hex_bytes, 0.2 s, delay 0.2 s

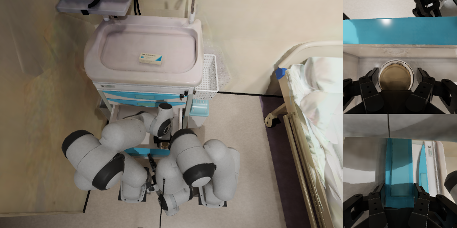R -106 1081 278, -43 -9 90, 0 -100 -9, 49. L -19 1108 356, -2 94 -35, -100 0 5, 66. Camera 1250, 2 88 47, 100 -2 0

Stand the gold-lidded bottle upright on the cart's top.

800800800800800800E5B800800800800800800D72
